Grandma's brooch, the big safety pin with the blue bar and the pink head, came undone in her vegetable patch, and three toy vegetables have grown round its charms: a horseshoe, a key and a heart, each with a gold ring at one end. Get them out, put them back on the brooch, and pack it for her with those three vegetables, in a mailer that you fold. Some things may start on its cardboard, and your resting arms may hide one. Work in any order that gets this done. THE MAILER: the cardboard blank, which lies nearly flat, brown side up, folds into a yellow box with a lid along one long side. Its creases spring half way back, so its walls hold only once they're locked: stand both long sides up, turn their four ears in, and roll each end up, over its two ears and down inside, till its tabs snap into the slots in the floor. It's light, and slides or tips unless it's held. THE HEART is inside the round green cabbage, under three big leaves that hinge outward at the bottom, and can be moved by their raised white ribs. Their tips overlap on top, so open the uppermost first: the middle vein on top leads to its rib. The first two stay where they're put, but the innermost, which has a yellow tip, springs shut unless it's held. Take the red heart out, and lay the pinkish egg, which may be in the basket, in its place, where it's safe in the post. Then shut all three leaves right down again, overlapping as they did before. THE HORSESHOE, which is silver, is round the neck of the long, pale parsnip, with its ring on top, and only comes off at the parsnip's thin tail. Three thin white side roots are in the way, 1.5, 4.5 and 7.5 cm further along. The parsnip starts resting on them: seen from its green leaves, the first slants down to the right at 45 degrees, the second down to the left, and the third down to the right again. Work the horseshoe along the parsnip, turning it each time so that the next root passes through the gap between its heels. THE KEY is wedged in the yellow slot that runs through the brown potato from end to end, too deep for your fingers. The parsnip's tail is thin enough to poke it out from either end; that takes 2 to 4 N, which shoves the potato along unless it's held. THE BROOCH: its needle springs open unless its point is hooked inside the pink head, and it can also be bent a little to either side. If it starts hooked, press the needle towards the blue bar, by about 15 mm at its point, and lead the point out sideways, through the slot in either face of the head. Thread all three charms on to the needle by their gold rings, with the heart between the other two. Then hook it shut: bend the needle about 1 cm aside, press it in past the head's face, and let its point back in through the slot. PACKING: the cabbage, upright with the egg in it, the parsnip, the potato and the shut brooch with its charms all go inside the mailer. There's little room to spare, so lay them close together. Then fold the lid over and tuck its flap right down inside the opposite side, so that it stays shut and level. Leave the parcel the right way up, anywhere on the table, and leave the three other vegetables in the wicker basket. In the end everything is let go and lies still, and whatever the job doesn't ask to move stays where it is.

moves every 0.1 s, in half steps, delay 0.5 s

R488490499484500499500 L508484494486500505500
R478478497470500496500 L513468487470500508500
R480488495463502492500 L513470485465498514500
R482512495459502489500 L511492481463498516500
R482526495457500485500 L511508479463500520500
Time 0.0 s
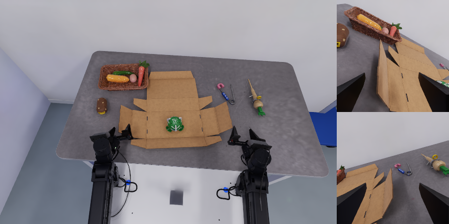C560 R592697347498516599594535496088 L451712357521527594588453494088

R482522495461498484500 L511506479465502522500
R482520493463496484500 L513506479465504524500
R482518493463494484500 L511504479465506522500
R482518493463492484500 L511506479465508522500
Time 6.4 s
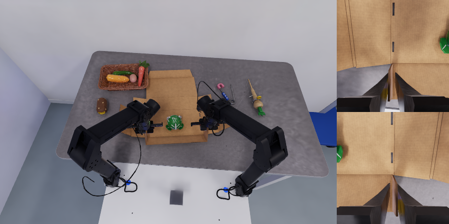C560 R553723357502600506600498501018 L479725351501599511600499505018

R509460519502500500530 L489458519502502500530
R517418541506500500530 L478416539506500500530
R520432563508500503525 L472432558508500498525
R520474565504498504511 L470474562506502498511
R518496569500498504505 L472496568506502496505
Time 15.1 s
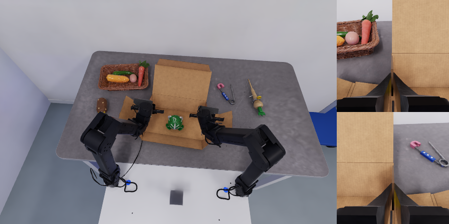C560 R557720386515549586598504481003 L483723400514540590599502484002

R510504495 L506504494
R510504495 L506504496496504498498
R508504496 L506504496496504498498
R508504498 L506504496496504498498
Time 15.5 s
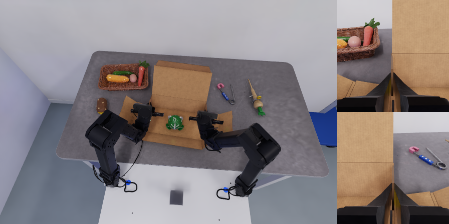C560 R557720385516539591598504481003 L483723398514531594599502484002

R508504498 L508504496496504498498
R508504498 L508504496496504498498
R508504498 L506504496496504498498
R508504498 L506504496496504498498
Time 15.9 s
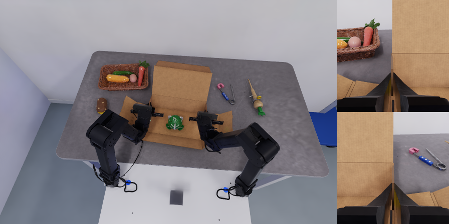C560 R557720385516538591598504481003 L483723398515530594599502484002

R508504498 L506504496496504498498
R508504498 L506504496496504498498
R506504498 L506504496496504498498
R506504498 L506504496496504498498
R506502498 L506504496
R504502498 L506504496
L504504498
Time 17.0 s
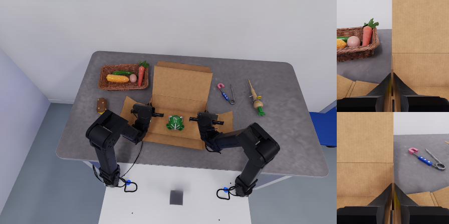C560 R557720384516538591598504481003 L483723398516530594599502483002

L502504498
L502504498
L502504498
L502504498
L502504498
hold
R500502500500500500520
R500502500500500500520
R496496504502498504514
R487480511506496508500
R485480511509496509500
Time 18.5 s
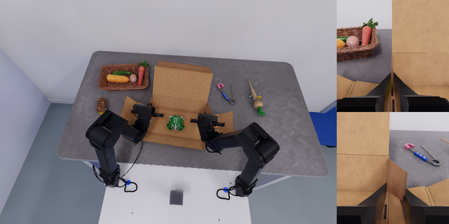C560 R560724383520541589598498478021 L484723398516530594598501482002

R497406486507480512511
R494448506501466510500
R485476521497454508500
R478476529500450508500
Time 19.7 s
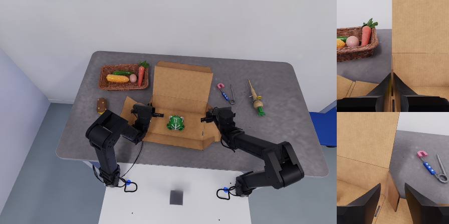C560 R564713384487549586599502514040 L484723398516530594598501482002

R484466525514448507500
R484470525515448509500
R484472525515448511500
R485472523513448513500
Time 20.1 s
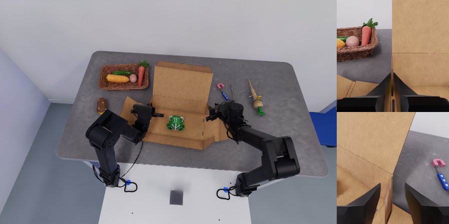C560 R563713388463549579591504541040 L484723397516530594598501482002

R487472521509450517500
R489474521505454520500
R491478519499458524505
R491478517496460526505
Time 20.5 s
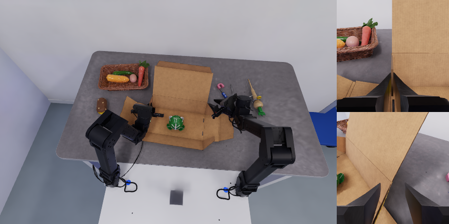C560 R562713393441546566577508563040 L484723397517530594598501482002

R491478513486470527500
R492478506480478525500
R494480506473484524500
R495480508471488524500
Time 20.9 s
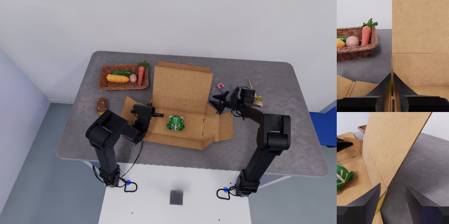C560 R562712397422541548558516580041 L484723397517530594598501482002

R493480508471488524500
R491480511473488524500
R469480510485484519486
R451480511497480514486
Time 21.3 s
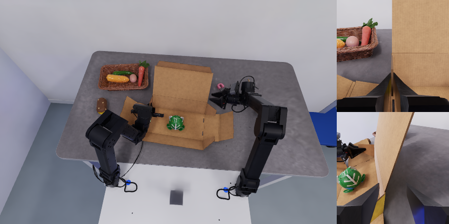C560 R563712400412536530543537583045 L484723397517530594598501482002

R443478512505480512492
R464480508509488509500
R474482508509492509493
R473480514511492509493
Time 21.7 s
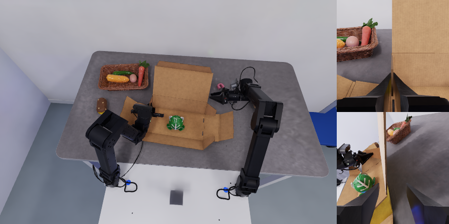C560 R562712402407533517534559573042 L484723397517530594598501482002

R467482512511490509500
R471482510511490509500
R477482509511492509500
R479482509511494509500
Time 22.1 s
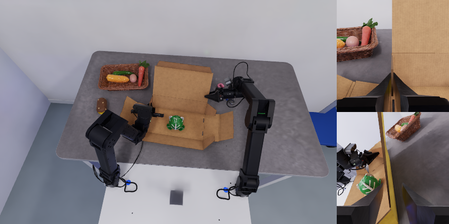C560 R555712402405531507526563573030 L484723397517530594598501482002

R477482511511494509500
R477482511511494509500
R483484509509496509500
R489484509509498509475
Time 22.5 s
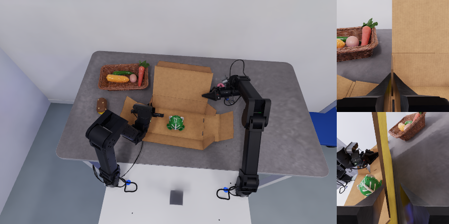C560 R551712403405531502522563575025 L484723397517530594598501482002

R493482510511500509475
R493484510511500509489
R493488512512500505500
R495488512512500505500
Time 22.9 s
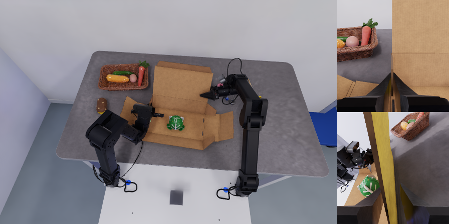C560 R548712403405531499519563575025 L484723397517530594598501482002

R495488514512498505500
R493488512512498505498
R495488512512500505498
R495488510512500505498
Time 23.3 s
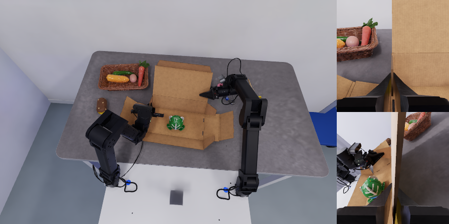C560 R547711403404529498518565574003 L484723398517530594598501482002

R495488512512500505498
R495488512512500505498
R495488512512500505498
R495488512512500505498
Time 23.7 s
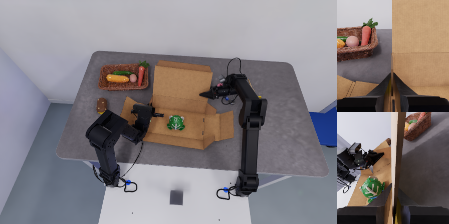C560 R547711403404529498518564574003 L484723398517530594598501482002

R495488512512498505498
R495488512512498505498
R495488510510500505498
R495488510510500505498
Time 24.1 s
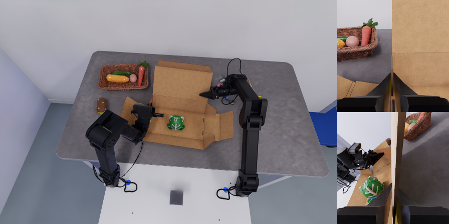C560 R547711403404529498518564575003 L484723398517530594598501482002

R495490510510500505498
R493490510510500505498
R495488512510500505498
R495488512510500505498
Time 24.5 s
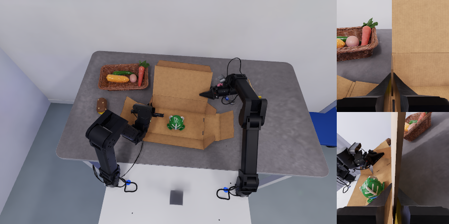C560 R547711403404529498518564575003 L484723398517530594598501482002

R495488510512498505498
R495490512510498505498 L500500500500500500520
R495490512512500505498 L500500500500500500520
R495488510512500505498 L494494504502498500514
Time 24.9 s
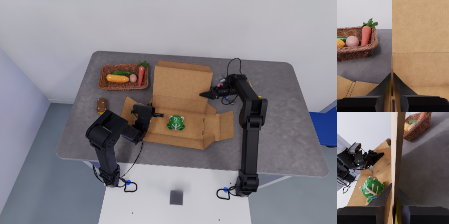C560 R547711403404529498518564575003 L484723398517530594598501482002

R495488510510500503498 L487474515512490497500
R493488510510500503498 L487474513510492497500
R493488510510500503498 L489474513510492497500
R495488508510498503498 L489476513510492497500
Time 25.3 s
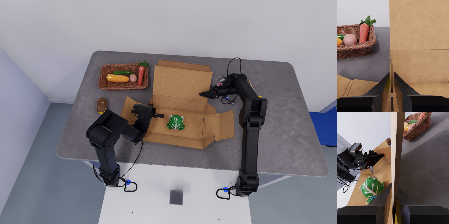C560 R547711403404529498518564575003 L486727395520536591597501478020

R495486508510498503498 L482452501510492497518
R495486508510498503498 L473424490510492497518
R495488510510500503498 L469412484508492498510
R495488510510500503498 L473444492504494500500
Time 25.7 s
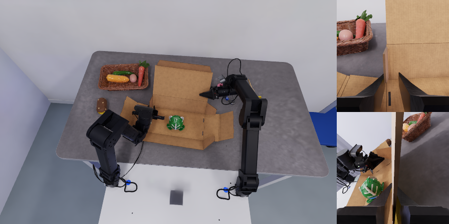C560 R547712403404528499518564575003 L486726395520535591598501478021

R495490510510500503498 L463466488492496495500
R495488508512498503498 L451468481481500487500
R494486504522498501498 L445468479477498479509
R494482500534498500498 L451482481472498476509
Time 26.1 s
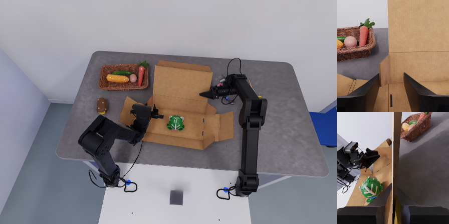C560 R547711403404529498518564575003 L484718393520533592598501478038

R492482500542500497498 L455486483470496474509
R492480502544500497498 L457482487472496474505
R490480505544498497498 L457482489474492474506
R492480502542498497498 L459482489474490476500
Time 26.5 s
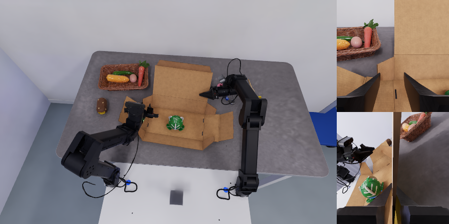C560 R547712403404528498518563575003 L478712389524540588597494476040

R492482506532498498498 L461482490474488476505
R493484510520498501498 L461482492474488476500
R493484510514498503498 L461484492475486478500
R493484510514498503498 L464484494477484479500
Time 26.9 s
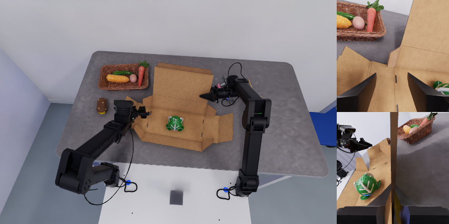C560 R547711400405531504519549585003 L471713384532555577594472480051

R495484510512498503498 L464484494477482479506
R495482508512498503498 L464484496475480480506
R495482508512498503498 L464486496475480482506
R495484508512498503498 L464488496475480484500
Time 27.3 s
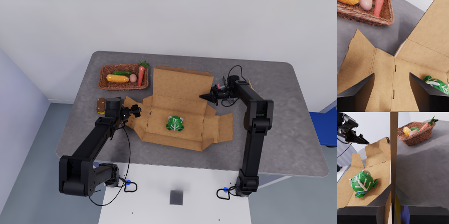C560 R547710399406532507520540590003 L465713380539564566588453493057

R495482508512498503498 L464490496475478486500
R493482508512498503498 L464490496475478488500
R495482508510498503498 L464490496475478488505
R495482508510498503498 L464490496473478490505
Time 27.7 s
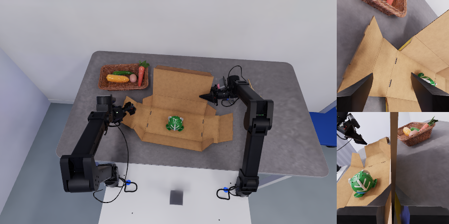C560 R547710399406532507520539590003 L460712376544570556579440512063

R493482508510498503498 L464492494473478492506
R495482510512498503498 L462492494473478492500
R495482508510498503498 L462494494471476492500
R493484508510498503498 L463494492472476494500
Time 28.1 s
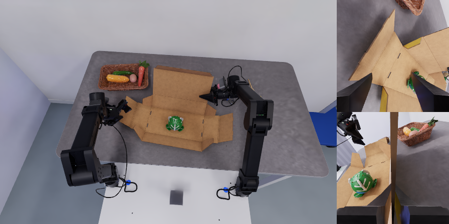C560 R547710399406532507520539590003 L456712374548575546568435534066

R493482508510498503498 L463496492470478496500
R495482508510498503498 L461496490470478496500
R495484508510498503498 L459498489470478498507
R493484508510498503498 L459498489468478500507
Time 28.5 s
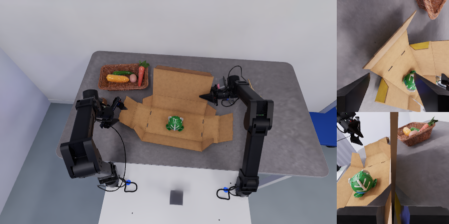C560 R547710399406532507520539590003 L451712371551578536556438555072

R493482510512498503498 L459500489466478502507
R495482508510498503498 L457500485466480502500
R495484508510498503498 L455504481466478504506
R493482508510498503498 L453508479466478506500
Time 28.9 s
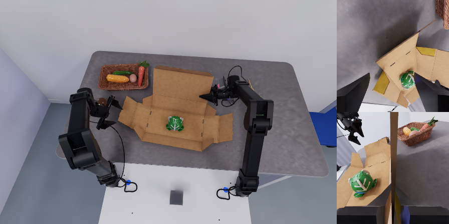C560 R547710399406532507520539590003 L446712368553581525543448574074

R493482508510498503498 L453520481471478510500
R495484508510498503498 L457528483477480511500
R495482508512498503498 L461530486481484511500
R495482508510498503498 L469522492489490511500
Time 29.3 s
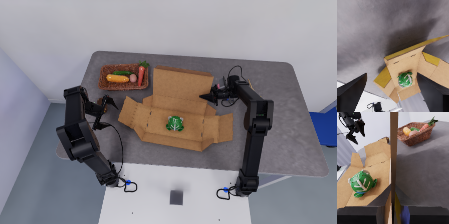C560 R547710399406532507520539590003 L441712366555582514530465589083

R493484508510498503498 L476520496491498509500
R493482508510498503498 L480522497489502509500
R495482508510498503498 L480522497489502509500
R495482508512498503498 L482518497489502509500
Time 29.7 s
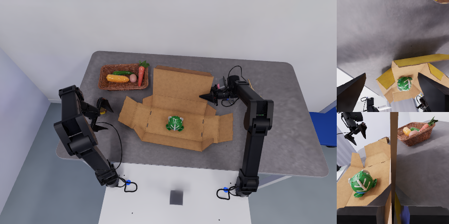C560 R547710399406532507520539590003 L436716362554584506518482597086

R493482508510498503498 L484516497491504509500
R495484508510498503498 L484518497490504507500
R495482508510498503498 L482516497490504507500
R493482508510498503498 L482512497493502508500
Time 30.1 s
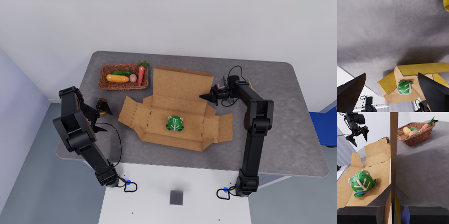C560 R547710399406532507520539590003 L434720361555584501516489598086

R495484510510498503498 L484504497497502510500
R495482508510498503498 L484502499499502510500
R495482508510498503498 L484502499499502510500
R495484508510498503498 L484502499500502508500
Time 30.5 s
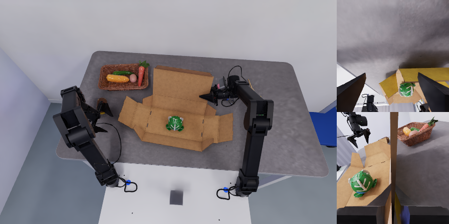C560 R547710399406532507520539590003 L434723360556583495516495599086

R495484508512498503498 L484502499500502508500
R495484510512498503498 L484502499500502508500
R495484508510498503498 L484502499499502508500
R495484508510498503498 L484502499499502508500
